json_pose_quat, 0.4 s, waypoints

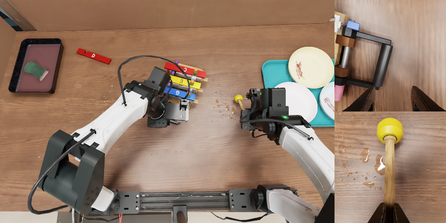R 286 -239 72, 40 5 -92, 4 -100 -4, 9. L 278 56 85, 0 -29 -96, -100 7 -2, 35. Camera 63 38 795, 33 2 -95, -2 -100 -3
{"right": {"position": [0.286, -0.239, 0.072], "rotation": [0.022, -0.979, -0.015, -0.203], "gripper": 0.009}, "left": {"position": [0.278, 0.056, 0.085], "rotation": [0.101, 0.673, -0.725, 0.105], "gripper": 0.035}}

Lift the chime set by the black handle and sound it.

{"right": {"position": [0.297, -0.248, 0.081], "rotation": [0.001, -0.977, -0.005, -0.215], "gripper": 0.000}, "left": {"position": [0.277, 0.053, 0.072], "rotation": [-0.023, 0.614, -0.783, 0.098], "gripper": 0.034}}
